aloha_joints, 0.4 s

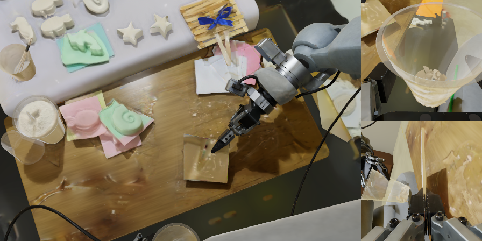R joints -157 -50 69 82 101 -18 -67, 290 -60 46, -46 82 -33, 42 -13 -90, 2. L joints 136 -26 -35 -132 -22 -11 26, 108 55 70, 21 -88 -42, -93 -31 18, 77. Camera 108 56 920, 28 -7 -96, -23 -97 0
[2.377, -0.451, -0.608, -2.307, -0.387, -0.187, 0.455, 0.76, -2.734, -0.866, 1.198, 1.427, 1.760, -0.320, -1.173, 0.02]

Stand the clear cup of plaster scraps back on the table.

[2.454, -0.444, -0.803, -2.364, -0.446, -0.166, 0.496, 0.55, -2.745, -0.910, 1.144, 1.388, 1.797, -0.271, -1.189, 0.00]
